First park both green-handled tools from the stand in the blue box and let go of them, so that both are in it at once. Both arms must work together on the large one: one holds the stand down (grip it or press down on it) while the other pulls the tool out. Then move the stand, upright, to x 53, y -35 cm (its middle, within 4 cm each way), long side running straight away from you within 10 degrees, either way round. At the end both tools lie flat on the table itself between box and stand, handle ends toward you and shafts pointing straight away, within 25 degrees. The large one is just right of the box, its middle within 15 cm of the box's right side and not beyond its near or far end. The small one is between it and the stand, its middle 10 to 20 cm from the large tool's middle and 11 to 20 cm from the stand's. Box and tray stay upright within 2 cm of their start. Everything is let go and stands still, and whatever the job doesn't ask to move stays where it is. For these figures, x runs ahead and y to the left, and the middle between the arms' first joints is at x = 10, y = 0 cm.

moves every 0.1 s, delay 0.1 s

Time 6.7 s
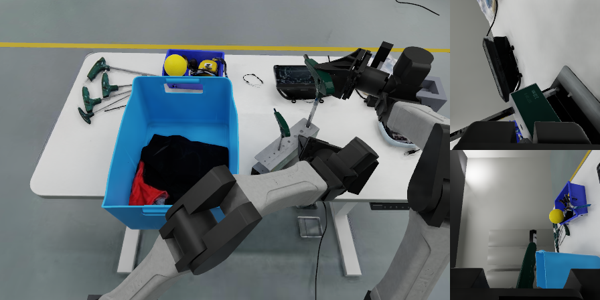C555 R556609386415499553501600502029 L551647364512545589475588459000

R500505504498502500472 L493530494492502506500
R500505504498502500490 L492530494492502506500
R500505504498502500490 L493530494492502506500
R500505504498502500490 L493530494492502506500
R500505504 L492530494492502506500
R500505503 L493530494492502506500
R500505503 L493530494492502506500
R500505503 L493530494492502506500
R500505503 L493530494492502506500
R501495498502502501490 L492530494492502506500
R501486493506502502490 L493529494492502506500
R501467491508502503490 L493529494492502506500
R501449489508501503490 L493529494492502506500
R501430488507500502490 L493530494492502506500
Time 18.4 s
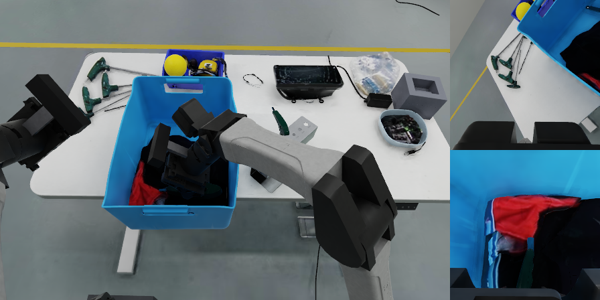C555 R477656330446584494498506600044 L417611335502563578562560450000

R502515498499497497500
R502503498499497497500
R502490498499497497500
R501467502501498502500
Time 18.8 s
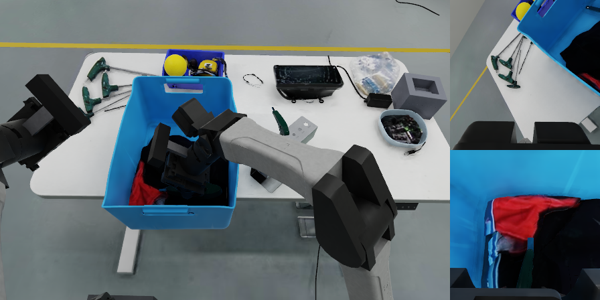C555 R477655330446584494498506600044 L417611335502563578562560450000

R502451505503499506500
R502440509504502513500
R500430514505505519500
R506427521502510525500
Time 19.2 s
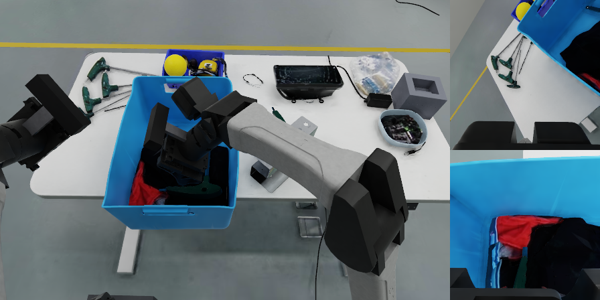C555 R476639333439579499499500600044 L417611335502563578562560450000

R509429527500513528500
R524438526494516530500
R537449523489518531500
R550467517482518530500
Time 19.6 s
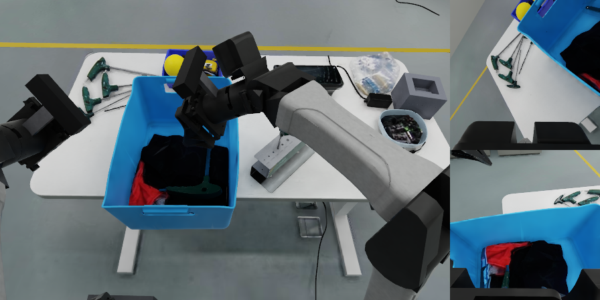C555 R483614342420558515517498598044 L417611335502563578563560450000

R556475515478518530500
R558483513477517530500
R560487512476516531500
R561493511476514531500
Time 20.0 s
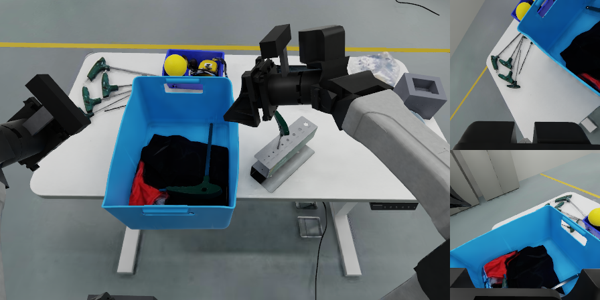C555 R506605349412536530540524589044 L417611335502563578563560450000

R562496511476513530500
R562505510474511530500
R563512508473510530500
R556524503469508531516
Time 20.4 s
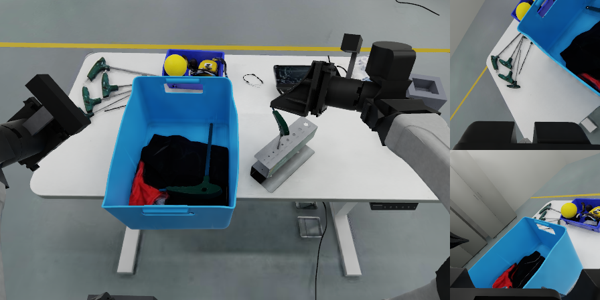C555 R530605355412518544545557569044 L417611335502563578563560450000

R550535500466505531516
R534546498461501531508
R523552496458498531500
R506542495459495530500
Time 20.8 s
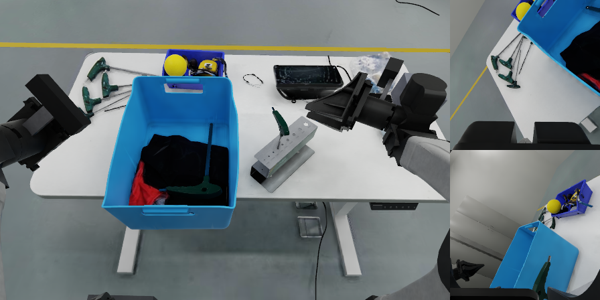C555 R549614357414506550530587540060 L417611335502563578563560450000

R494531496461493529500
R492516497473494520500
R495509496484496512500
R495506495492496506500
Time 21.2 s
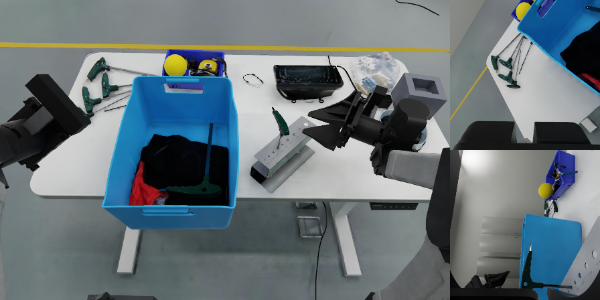C555 R550623359412500548506599509060 L417611335502563578563560450000

R496510495495497503500
R496514496495497502500
R496516496495498501500
R496517496495498501500
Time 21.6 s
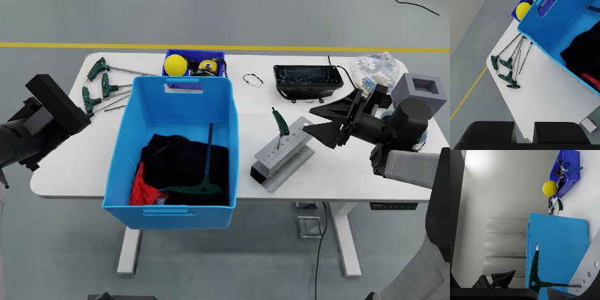C555 R550621359412498547501600507060 L417611335502563578563560450000

R497517496495498501500
R497517496495498501500
R497517497495498501500
R497517497495498501500
R497517497495498501500
R497517497496498501500
R497517497496498501500
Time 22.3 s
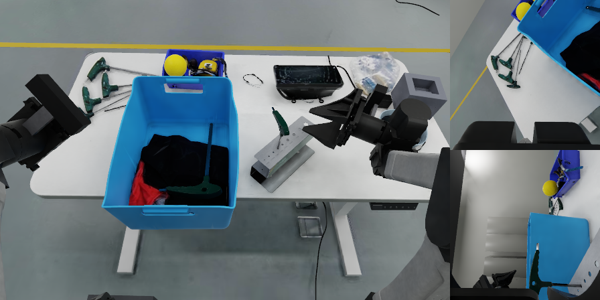C555 R550620358412498547501600507060 L417611335502563578563560450000

R497518497496498500500
R497519497495498500500
R497519497495498501500
R497519497494498501500
R497519497495498501500
R497519497495498500500
R497519497495498500500
R497519497494498501500
R497519497494498501500
R497519497495498501500
R497519497495498500500
R488522501494497500500
R478525505494497500500
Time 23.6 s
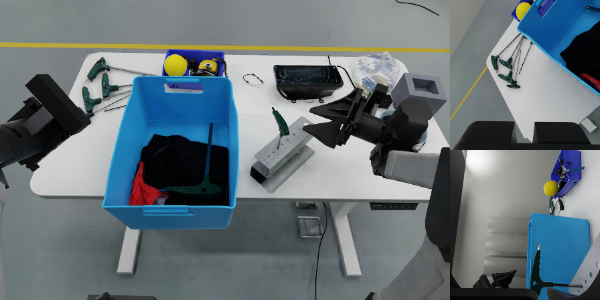C555 R550620358412497547501600508060 L417611335502563578563560450000

R470527509494497500500
R469528513494498500500
R471524517495500499500
R473519518497502499500
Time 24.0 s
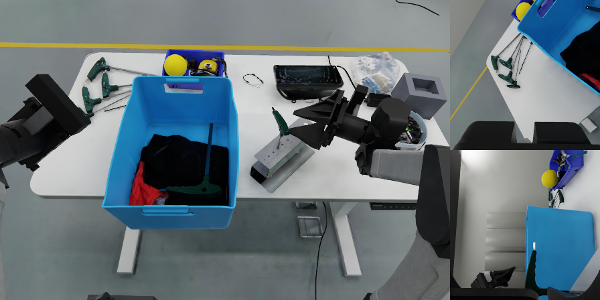C555 R540623359409498542500600505060 L417611335502563578563560450000

R476516517497502499500
R480517515497502499500
R489519512496502499460
R496520509495502499460
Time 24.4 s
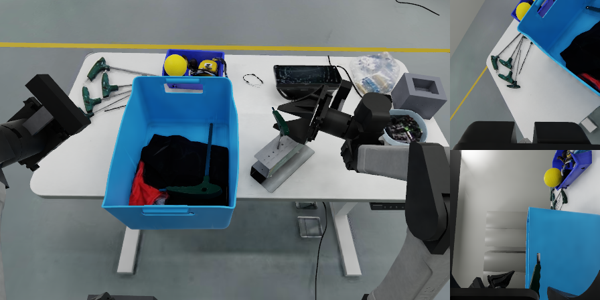C555 R533622362409498542501600506053 L417611335502563578563560450000

R499520507495502499460
R499520506495501499476
R499520505495501499486
R499520505496500499486
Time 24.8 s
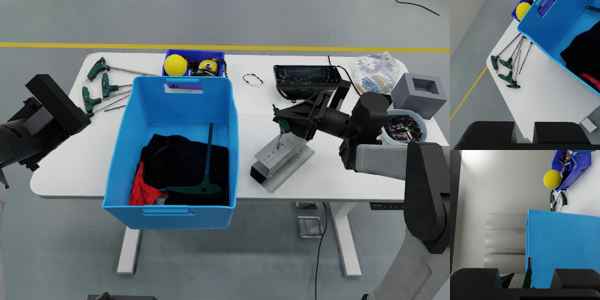C555 R532623363410498543501600506015 L417611335502563578563560450000

R499520505496500499486
R499520505496500499490
R499519505496500499490
R499518504496500499490
R499516503497500499490
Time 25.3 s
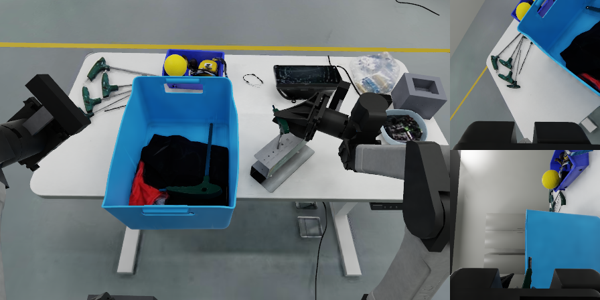C555 R532623364410498543501600505015 L417611335502563578563560450000

R499514503497500499490
R499514503497500499490
R500506499498500499490
R501497496499500500490
R501481494500500500490
R501465492
R500448492
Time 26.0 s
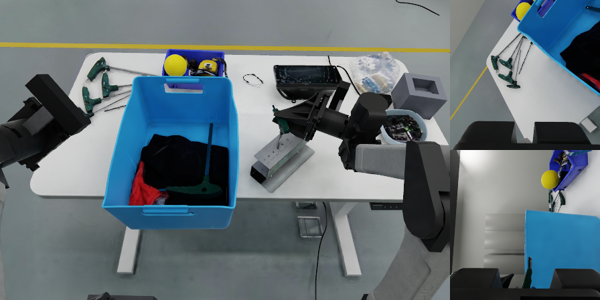C555 R532622363410499544501600504015 L417611335502563578563560450000

R500438495
R500439498
R500445498497500500490
R500469498495500500490
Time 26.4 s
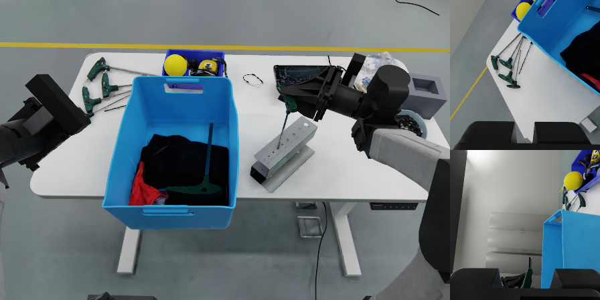C555 R532602362410496543501599510015 L417611335502563578563560450000

R499488498494500500490
R500504500493500500490
R500509501493500500490
R500507501496500500490
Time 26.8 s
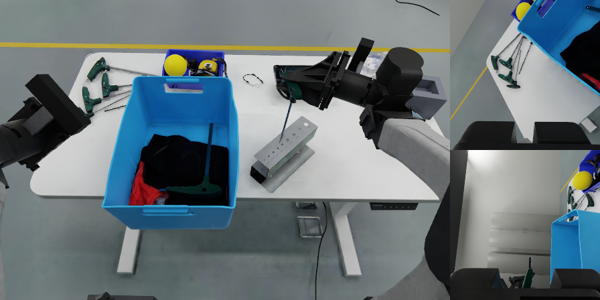C555 R532595362410497543501600509015 L417611335502563578563560450000

R500506501
R500505501
R500505501
R500505501
R500505501
R500505501
R500505501
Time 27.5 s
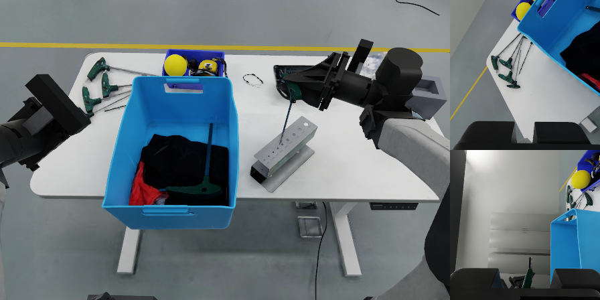C555 R532595362410497543501600507015 L417611335502563578563560450000

R500504501
R500504501
R500504501
R500504501
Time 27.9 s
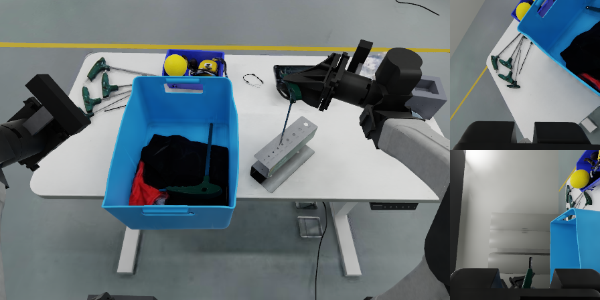C555 R532595362410498543501600506015 L417611335502563578563560450000

R500504501
R500504501
R500503501
R500503501
R500503500
R500503500
R500503501
R500503500
R500503500
R491497494512498493490
R482492488524497486490
R472489485535496479490
R464483481543494476490
R459483481547493474490
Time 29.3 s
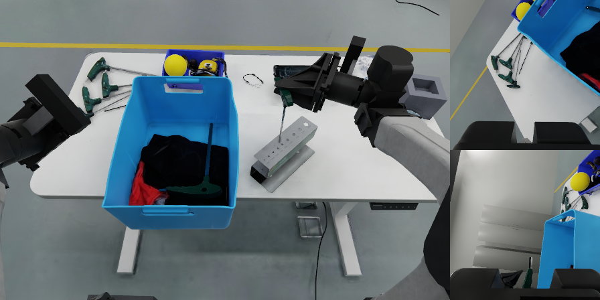C555 R526597360408502540512597523015 L417611335502563578563560450000

R459489485548493474490
R460499489547493473490
R462506492545493473490
R463509492545492472490
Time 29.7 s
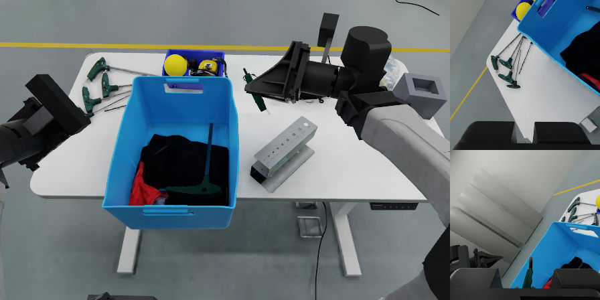C555 R510594353406509532528572563015 L417611335502563578563560450000

R463509493545490472490
R461514493544488471490
R460522494542487470490
R458541494534486467490
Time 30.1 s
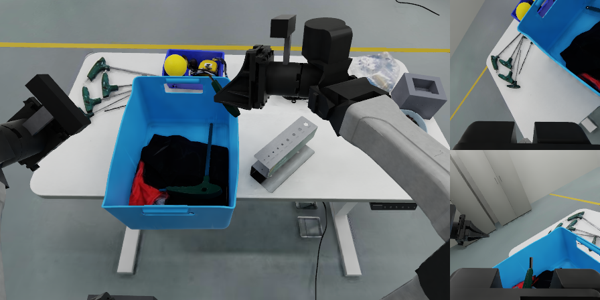C555 R495596348406521526531530590015 L417611335502563578563560450000

R457557493527485464490
R462569494517486464490
R468574494510488465490
R478577497503490468490
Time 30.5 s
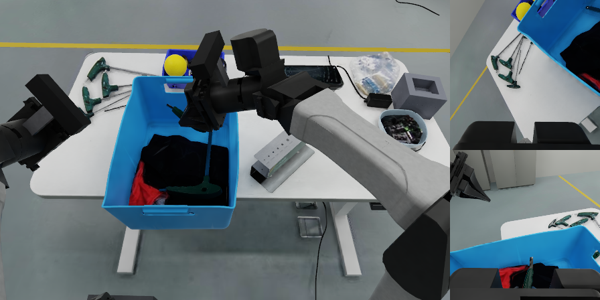C555 R477611343412545516518499598015 L417611335502563578563560450000

R483577499499491470490
R490577501497490475490
R494577502496488478490
R500572501495485484490
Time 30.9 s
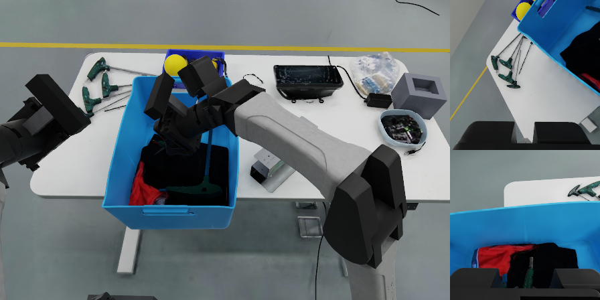C555 R469636343428569505506499600015 L417611335502563578563560450000

R501565502495483488490
R502548500498487494490
R499532498500490499490
R499519498501494502490
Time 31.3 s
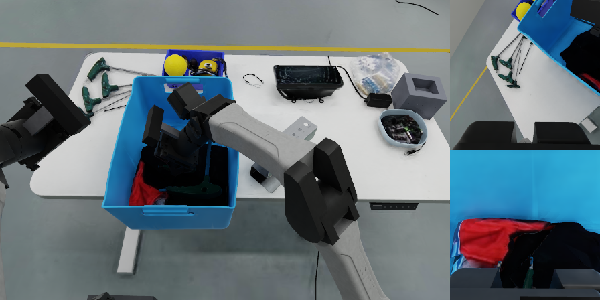C555 R469658343439579492494506600015 L417611335502563578563560450000

R497518499501496503490
R497515499501497502490
R498511499
R499510499
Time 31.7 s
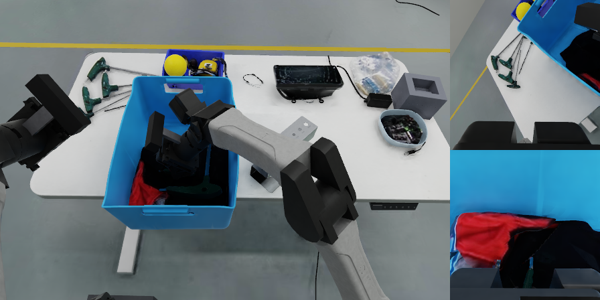C555 R469661343438578491491505599015 L417611335502563578563560450000

R499510500
R499510500
R499509500
R499509500
R499510500
R499510500
R499509500
R499509500
R499509500
R499510499
R499510500
R500506500500498501517 L505498501499502499514
R500503500500499501517 L511497501498504498506
R500502499500498501516 L518495502497506496507
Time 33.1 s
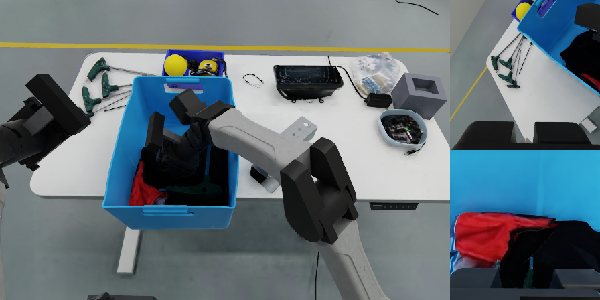C555 R469661343438578490490505599023 L417611335503563578562560450006

R500501502 L522493502496507495500
R500487503 L523494502495507494509
R501474503501501500500 L523497500494506494500
R506451505503510498506 L524499499493506493506
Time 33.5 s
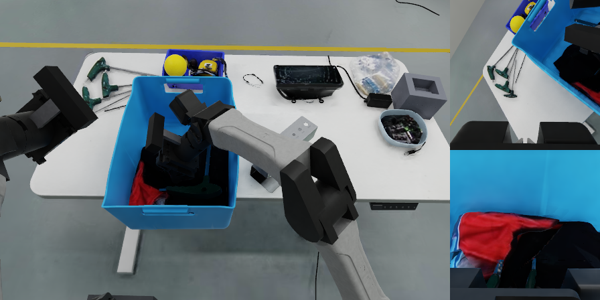C555 R469661342438578489489506599031 L423608336510563577560558445005

R512433506504518497506 L526499498493506493505
R521417509506527497509 L529498498492508492508
R527402513508533499505 L532498498491509492505
R534397515509538502509 L536501498489510492510
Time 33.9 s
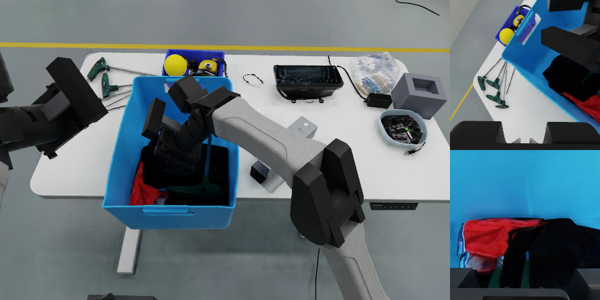C555 R472648344441581499504504600040 L431606337519566573557553437013

R540402515507541503505 L540505497487512492506
R552416516503546504510 L542512496484513492512
R560427518499549505506 L543517496481515493507
R568443517495552506510 L544526496478517495513
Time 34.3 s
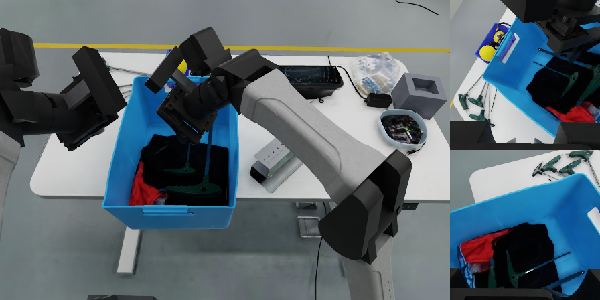C555 R481621349443577528540496592052 L443606338533571563550543425026

R571452514493554507505 L545533495476519496507
R572466510491554507509 L545542493475521498515
R571475508490554508505 L543547493474523500509
R569487507489553507509 L542551489475524501509
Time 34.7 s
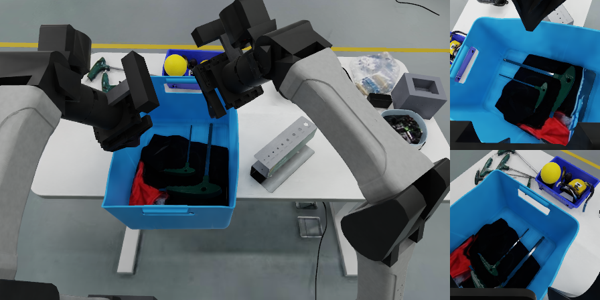C555 R500610357460578548579503561064 L458617338546581537534522409042

R568496506488553507505 L541552487476524502500
R564508504487553505507 L537552480481522503500
R561517503487552504500 L534552476485520504500
R556531503486552501500 L524546478493514505500
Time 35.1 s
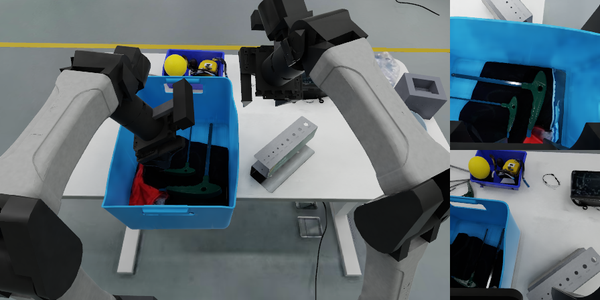C555 R520611362484583553599511513073 L471633334548587505510500401046

R552545503484552499500 L516539488501509505500
R544559502483552497500 L506524501506504504500
R537569501483551496500 L500509509508501502500
R525561497487544495500 L498496513508499501500
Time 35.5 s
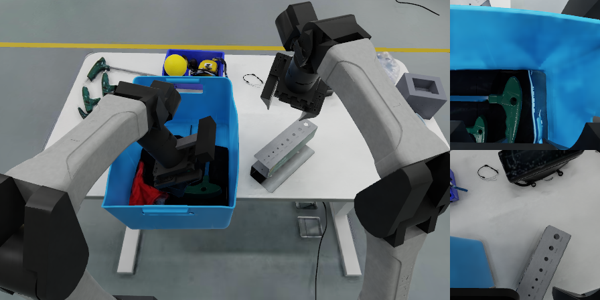C555 R536624365509590542593508464074 L477646327545589493499493400046

R516547497491537496500 L498495510506499501500
R509524498497525497500 L497497506504499501500
R505508499500516498500 L497498505503499501500
R504499499502509499500 L497497504
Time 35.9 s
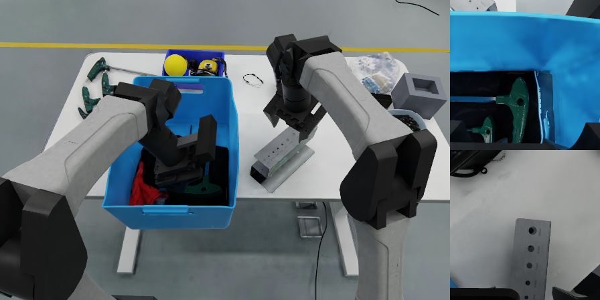C555 R540639365524593526577498436074 L478645329545589497498497400046

R503498499501506499500 L497498503
R503498500501504500500 L496498502
R502498499501503500500 L496498502
R501498499 L496498502
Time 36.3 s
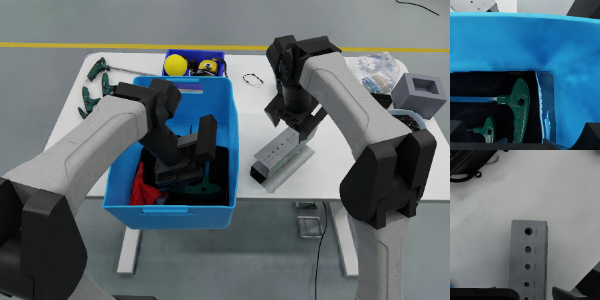C555 R541639365526593526574498433074 L478645329545589497498498400046

R502498499 L496498502
R502498499 L496498502
R502498499 L497498502
R501497500 L497499501
R501496500
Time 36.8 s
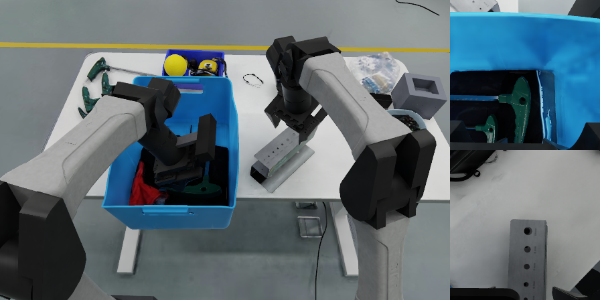C555 R541640365526593525574498433074 L477645329545589499499499400046

R501496500
R501496500
R501496500
R501496500
R501496500
R501496500
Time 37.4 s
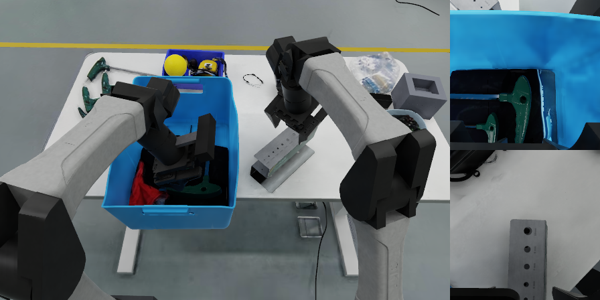C555 R541640365526593525573498432074 L477645330544590499499499400046

R501496500
R501496500
R501497500
R501497500
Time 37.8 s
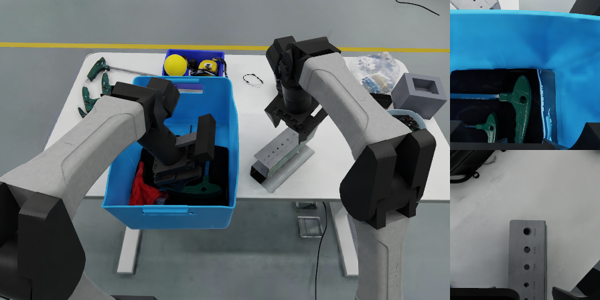C555 R541640365526593526573498431074 L477645330544590499499499400046

R501497500
R501497500
R501497500
R501507499 L501506501
R501518498500501500500 L502512502499499498500
R501526498 L503517502499499497500
R499524502503502501500 L504519503499498496500
R498516506506502502500 L507520504499499495500
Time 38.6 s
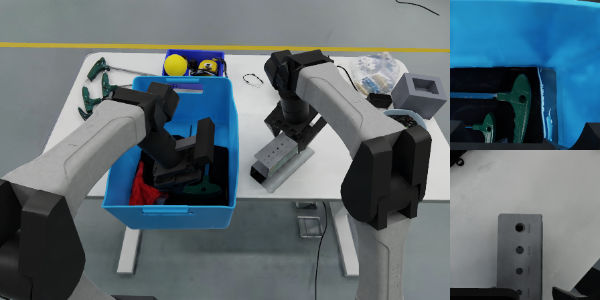C555 R542649362528594520572493431074 L476648329544590499500499400046

R497508509508502502500 L509520505499499494500
R496498511509501502460 L511520506499499494500
R496492511508501502460 L512521505499499495500
R498492508506501501460 L513523504498499496500
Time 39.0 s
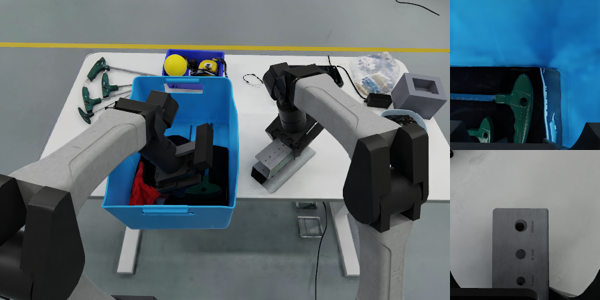C555 R542655362528594521571494430056 L477653330547588500501500400046

R499492506505500501460 L514524503498500496500
R499492505504500501460 L515522503498500497500
R499492505504500501460 L516521501498501497500
R501481506504499501490 L516518501498501497500
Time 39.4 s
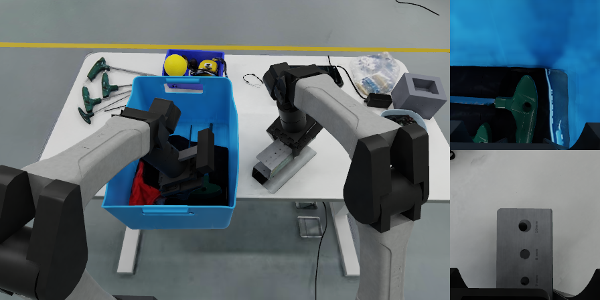C555 R542655363528593522571495430052 L479658331548588501503500400046

R503470505504497501490 L514517501498501498500
R519460506504489501490 L512513501498501498500
R535452508505481502490 L510510500498501498500
R558456509506472502490 L508508498497501498460
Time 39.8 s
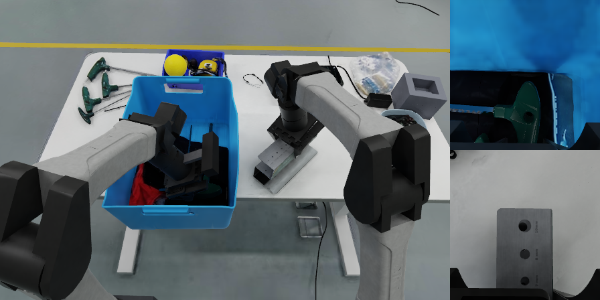C555 R542653362528594521572494431052 L481661331549587502503500400046

R574461510507465502490 L506508498497501498460
R579471510507460502490 L506507497497501499465
R576480513506455501490 L506506497497501499476
R570484516507452502490 L506505497497501499477
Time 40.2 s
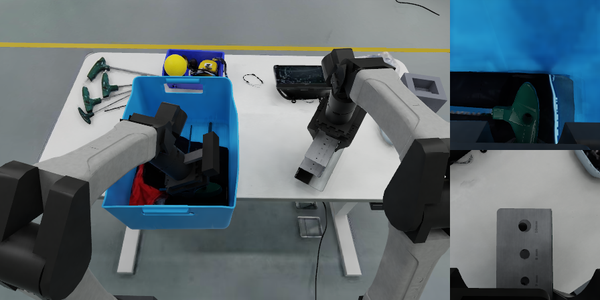C555 R569647362518595525587496452052 L481661331549587502503501400024

R567484517508450502490 L506504497497501499477
R554492517509455501490 L506499497497501499490
R543501518509461501490 L506494497497501499490
R521509520509472500490 L506488497497501499490
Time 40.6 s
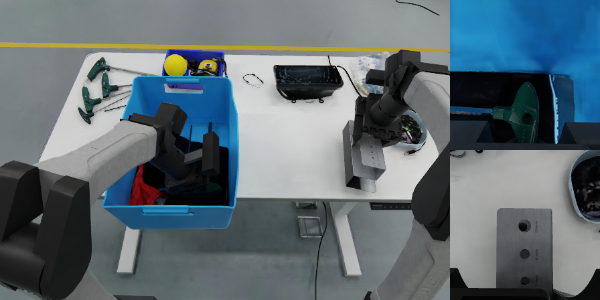C555 R592647360505596528599500485052 L481661331549587502503501400024

R504515520508480501490 L506483497497501499490
R495516518508486501490 L506474498497501499490
R494516516507491501490 L506466501
R497508516507494500490 L507470504501502498490
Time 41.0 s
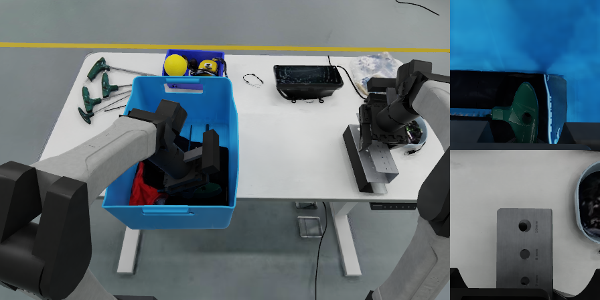C555 R596653361499595531600501500052 L481658330548588499504497400023

R496503514506495500490 L507479503502502497490
R496502510504495501490 L506488500501502498490
R496502510504495501490 L506490500501502498490
R496502510504496501490 L507489502502502497490
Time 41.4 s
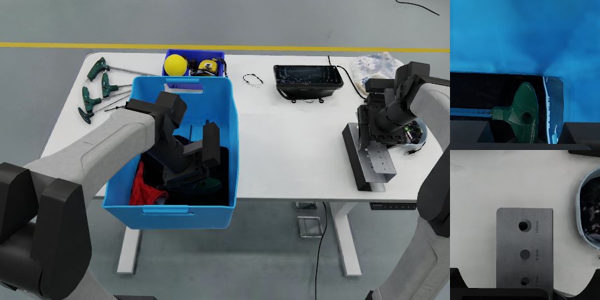C555 R596654362500595533600500502052 L481654330548588498504496400023

R495502510504496501490 L507489503503502497490
R495502510504496501490 L507489504503502497490
R496502509504496501490 L507489504503502497490
R496502509504496502490 L507489504503502497490
R496502509504496502490 L507489504503502497490
R495502509504496502490 L507489504503502497490
R495502509504496502490 L507489504503502497490
R495502509504496502490 L507490505503502497490
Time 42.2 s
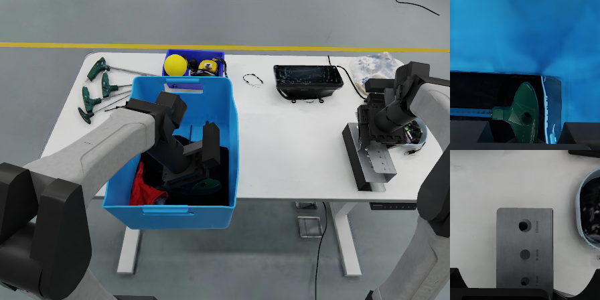C555 R596654363500595533600499502052 L481654330548588498504495400023

R495502509504496502490 L506493503502501497490
R496502509504496502490 L504497501
R495502508504496502490 L502500500
R495502507503496502490
